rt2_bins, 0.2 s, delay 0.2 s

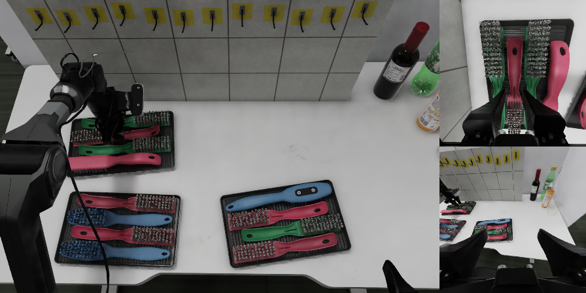R 102 -284 259, 86 16 -48, 13 -99 -10, 99. L 454 288 47, 3 -4 -100, -99 -10 -3, 33. Camera -6 -2 853, 46 4 -89, 3 -100 -3

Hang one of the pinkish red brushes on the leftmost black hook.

0 128 128 128 128 128 128 0 128 128 124 128 128 128 175
